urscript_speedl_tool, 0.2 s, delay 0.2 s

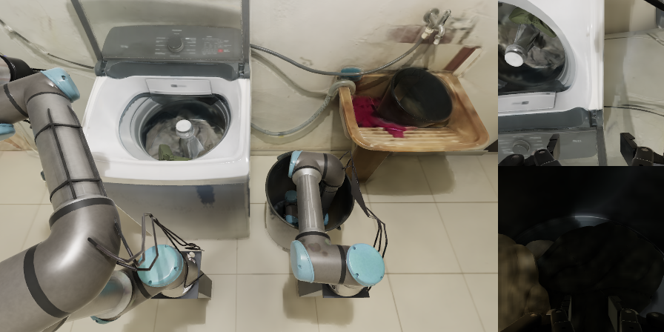R 307 1609 499, 20 96 -19, -70 0 -71, 44. L -563 539 602, 7 71 70, -99 0 10, 69. Camera 1681, 1 87 49, 100 -1 0

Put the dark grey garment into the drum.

speedl(in_tool([-0.003, 0.000, 0.009, 0.00, 0.00, 0.00]), a=5) # right
rq_move(127) # right
speedl(in_tool([0.000, 0.000, 0.000, 0.00, 0.00, 0.00]), a=5) # left
rq_move(52) # left
